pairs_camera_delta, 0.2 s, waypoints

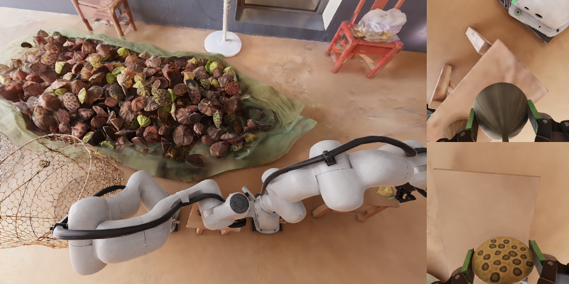R 847 235 953, -2 48 88, 14 87 -47, 78. L 81 358 973, -3 43 90, 71 64 -29, 71. Camera 1257, 2 -46 -89

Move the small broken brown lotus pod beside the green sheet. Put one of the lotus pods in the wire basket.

R: position x=-1 y=-2 z=-3 rotation rx=-0.2 ry=-0.1 rz=+0.2 grip=-40 | L: position x=-1 y=-2 z=-3 rotation rx=+0.1 ry=-0.1 rz=-0.1 grip=-40
